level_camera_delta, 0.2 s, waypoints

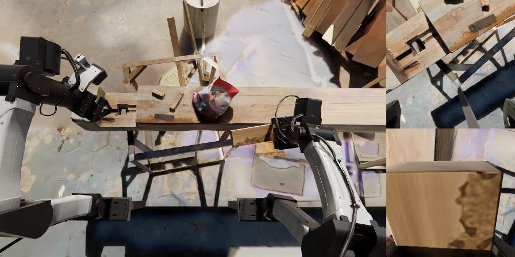R 305 704 228, -3 93 36, 13 36 -93, 57. L -274 547 264, 22 93 28, 85 -4 -53, 88. Camera 812, 1 95 32, 100 -1 0

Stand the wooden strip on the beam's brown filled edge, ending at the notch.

R454480509528498508460 L527510505497518497499
